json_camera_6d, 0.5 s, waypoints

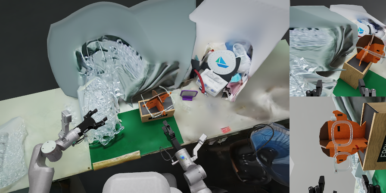R 99 146 994, -46 -78 42, 1 46 89, 70. L -218 91 984, 68 -56 48, 73 46 -50, 70. Camera 1133, -1 -44 -90
{"right": {"position": [0.099, 0.146, 0.994], "rotation": [0.886, -0.415, 0.205, 0.012, 0.463, 0.886], "gripper": 0.070}, "left": {"position": [-0.218, 0.091, 0.984], "rotation": [-0.059, -0.692, -0.720, 0.732, 0.460, -0.502], "gripper": 0.070}}

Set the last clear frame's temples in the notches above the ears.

{"right": {"position": [0.099, 0.147, 0.994], "rotation": [0.890, -0.412, 0.195, 0.019, 0.460, 0.887], "gripper": 0.070}, "left": {"position": [-0.219, 0.092, 0.983], "rotation": [-0.062, -0.702, -0.709, 0.731, 0.452, -0.511], "gripper": 0.070}}
